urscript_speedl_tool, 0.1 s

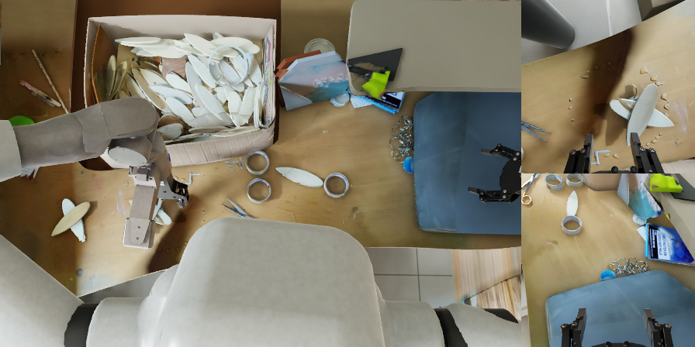R 416 869 227, -61 71 36, 34 -18 92, 69. L -186 949 187, -2 98 -21, -99 1 11, 45. Camera 1021, 0 97 25, 100 0 0

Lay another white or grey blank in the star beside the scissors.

speedl(in_tool([0.000, 0.000, 0.000, 0.00, 0.00, 0.00]), a=5) # right
rq_move(0) # right
speedl(in_tool([0.009, 0.023, 0.006, -0.07, -0.01, 0.20]), a=5) # left
rq_move(86) # left
